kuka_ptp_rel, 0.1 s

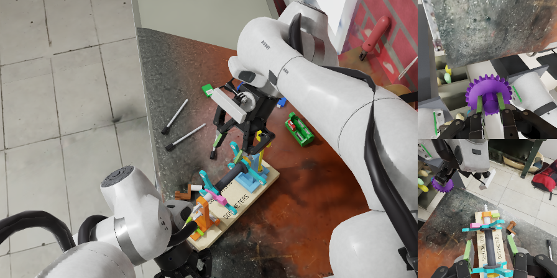R joints 1 7 -3 -111 31 94 -131, 493 -108 293, -32 52 -79, 85 53 1, 53. L joints -33 -7 12 -151 -30 118 -4, 256 18 144, -50 -31 -81, 15 -95 27, 23. Camera 2 62 1208, 50 -13 -86, -25 -97 0

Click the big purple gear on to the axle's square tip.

R: PTP_REL {A1 -0.10, A2 0.06, A3 0.01, A4 -0.02, A5 0.02, A6 0.00, A7 -0.04}
R: GRIP(53.4)
L: PTP_REL {A1 0.86, A2 0.38, A3 1.80, A4 0.21, A5 -2.40, A6 -1.90, A7 4.78}
L: GRIP(0.1)
